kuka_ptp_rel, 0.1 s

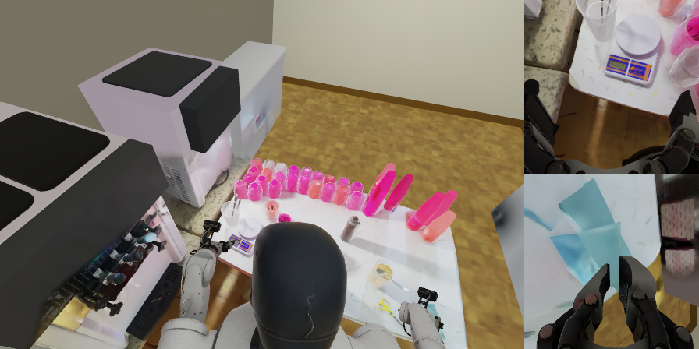R joints -119 -38 105 -87 -56 35 47, 191 -709 63, 10 -69 -72, -49 -66 57, 9. L joints 89 -84 -94 -127 77 -7 -65, 455 247 271, 80 -12 -59, -16 -99 -1, 121. Camera -77 49 1285, 68 1 -73, 3 -100 1

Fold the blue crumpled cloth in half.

R: PTP_REL {A1 0.43, A2 0.03, A3 -0.08, A4 0.56, A5 0.12, A6 -0.37, A7 -0.10}
R: GRIP(0.0)
